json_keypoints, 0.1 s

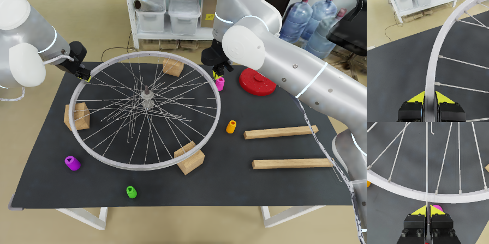R 795 -157 115, 0 0 -100, 88 47 0, 4. L 797 388 84, 32 -13 -94, -39 -92 0, 14. Camera 150 15 722, 56 -4 -83, -1 -100 4
{"right": {"points": [795.2, -156.6, 235.3, 784.3, -162.6, 115.3, 805.4, -151.4, 115.2]}, "left": {"points": [758.8, 403.7, 196.4, 790.3, 372.0, 83.7, 803.4, 403.5, 83.7]}}

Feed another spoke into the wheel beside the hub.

{"right": {"points": [781.8, -131.3, 235.3, 772.2, -135.1, 115.3, 789.9, -125.7, 115.3]}, "left": {"points": [758.7, 403.7, 196.4, 792.9, 378.4, 83.8, 800.6, 396.9, 83.7]}}
